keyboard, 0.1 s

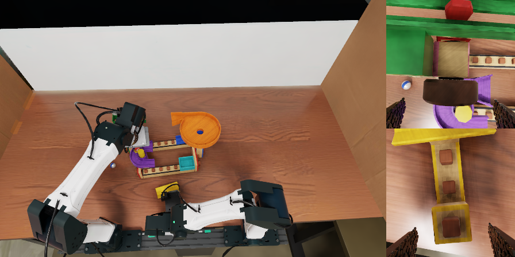R -67 903 223, -13 90 41, 96 0 29, 62. L -221 729 456, -13 83 54, 99 6 15, 76. Camera 964, 0 83 56, 100 0 0

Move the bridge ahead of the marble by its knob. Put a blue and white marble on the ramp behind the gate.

R> a1 f4 w3 x1 L> a1 f3 w2
